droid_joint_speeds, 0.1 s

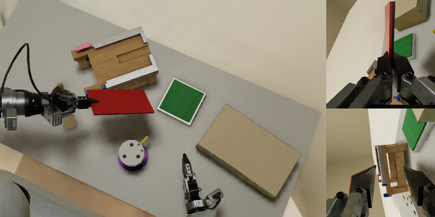R joints -84 41 -13 83 120 0 -46, 302 -175 167, 79 58 -18, -17 -6 -98, 41. L joints 33 -19 63 -101 13 -23 -24, 335 115 255, 49 -81 -31, -68 -13 -72, 5. Camera 140 -180 1380, 22 10 -97, 41 -91 0

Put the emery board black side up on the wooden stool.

[-0.34, 0.18, 0.34, 0.09, 0.56, 0.61, 0.37, 0.52, -0.09, 0.30, 0.01, -0.12, -1.66, -0.38, 0.91, 1.00]
